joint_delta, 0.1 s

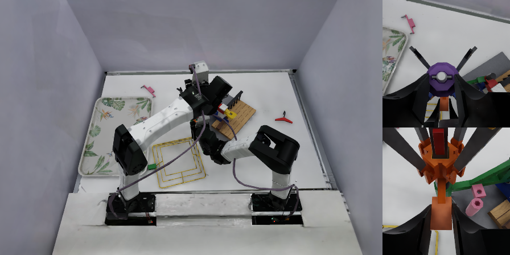R joints 56 109 47 45 37 10, 341 28 91, 92 29 -26, 30 -95 1, 26. L joints -53 107 108 -50 -61 -45, 379 39 289, 88 27 -39, 29 -96 0, 35. Camera -173 54 959, 50 0 -87, -1 -100 0

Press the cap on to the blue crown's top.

R500500500500499500474 L505467453556533555465
